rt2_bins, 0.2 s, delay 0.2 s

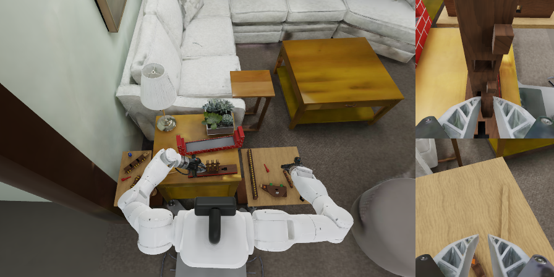R 433 -512 67, 54 -16 -83, -29 -96 -1, 18. L 426 43 78, 5 -71 -71, -100 -8 1, 13. Camera -98 8 1389, 50 1 -87, 0 -100 -1

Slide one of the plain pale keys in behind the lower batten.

0 125 125 125 128 131 122 214 128 128 128 128 128 128 255
